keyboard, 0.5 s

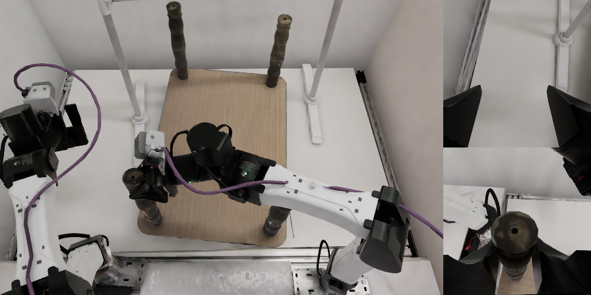R -171 624 267, -98 16 -9, -9 0 100, 36. L -389 704 449, -16 52 84, 98 -1 20, 80. Camera 961, 1 87 50, 100 -1 0

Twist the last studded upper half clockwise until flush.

R> s1 x7
